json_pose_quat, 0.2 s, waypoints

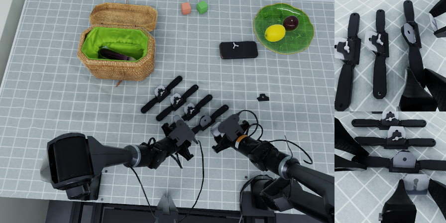R 202 -144 47, 51 38 -77, 66 -75 7, 44. L 174 -35 32, 43 -54 -72, -76 -65 3, 24. Camera -4 32 878, 30 1 -95, 5 -100 0
{"right": {"position": [0.202, -0.144, 0.047], "rotation": [0.088, -0.875, -0.344, -0.328], "gripper": 0.044}, "left": {"position": [0.174, -0.035, 0.032], "rotation": [0.168, 0.845, -0.384, 0.331], "gripper": 0.024}}

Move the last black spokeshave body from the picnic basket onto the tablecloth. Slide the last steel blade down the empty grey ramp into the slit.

{"right": {"position": [0.195, -0.133, 0.035], "rotation": [0.117, -0.875, -0.328, -0.335], "gripper": 0.039}, "left": {"position": [0.173, -0.035, 0.018], "rotation": [0.159, 0.845, -0.389, 0.331], "gripper": 0.001}}
